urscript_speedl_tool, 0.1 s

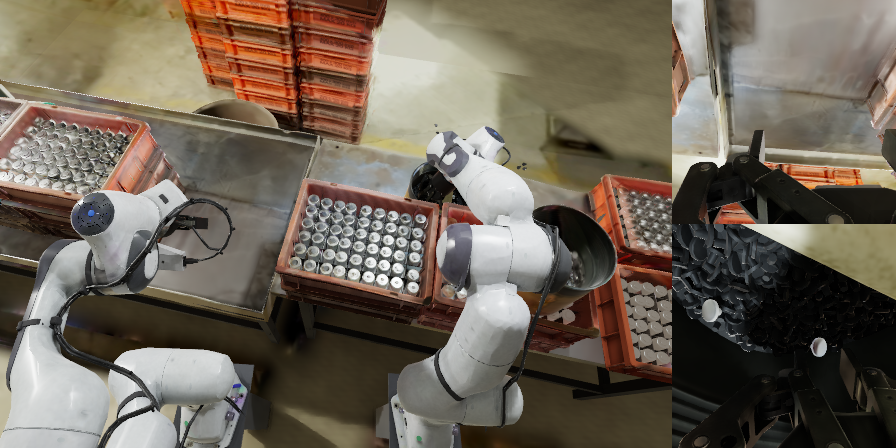R 295 1043 659, -41 91 -8, 17 -1 -99, 30. L -365 804 452, 4 89 46, -100 1 7, 88. Camera 1192, 1 87 49, 100 -1 0

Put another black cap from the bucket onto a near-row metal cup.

speedl(in_tool([0.001, 0.004, 0.013, 0.00, 0.00, 0.00]), a=5) # right
rq_move(169) # right
speedl(in_tool([0.000, 0.000, 0.000, 0.00, 0.00, 0.00]), a=5) # left
rq_move(0) # left
